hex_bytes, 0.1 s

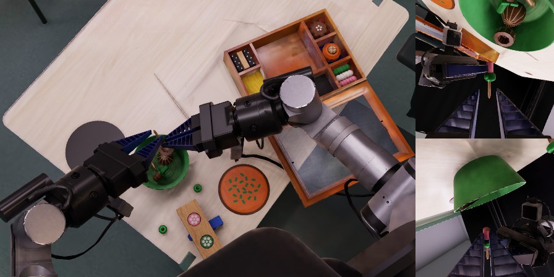R -83 1004 269, -91 37 -20, 7 -34 -94, 10. L -106 969 270, 64 43 64, -77 42 48, 29. Camera 1105, 0 96 27, 100 0 0

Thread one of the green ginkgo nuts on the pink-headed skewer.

7F07EF7F9800800800FFF7F57DB7A582389D936B6E
